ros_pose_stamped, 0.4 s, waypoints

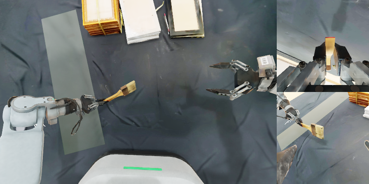R 400 -233 309, 18 90 -41, 90 -32 -31, 101. L 319 187 131, 16 -69 -71, 78 52 -33, 11. Camera 302 -1 701, 11 4 -99, 1 -100 -4
right_pose: {position: {x: 0.3998, y: -0.2329, z: 0.3087}, orientation: {x: -0.730, y: -0.414, z: -0.356, w: 0.412}}
right_gripper: {position: 0.1014}
left_pose: {position: {x: 0.3195, y: 0.1870, z: 0.1313}, orientation: {x: 0.382, y: 0.841, z: -0.304, w: 0.233}}
left_gripper: {position: 0.0111}

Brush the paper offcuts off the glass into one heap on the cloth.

right_pose: {position: {x: 0.3998, y: -0.2329, z: 0.3087}, orientation: {x: -0.731, y: -0.413, z: -0.355, w: 0.412}}
right_gripper: {position: 0.1010}
left_pose: {position: {x: 0.3286, y: 0.1403, z: 0.0990}, orientation: {x: 0.297, y: 0.840, z: -0.381, w: 0.246}}
left_gripper: {position: 0.0000}
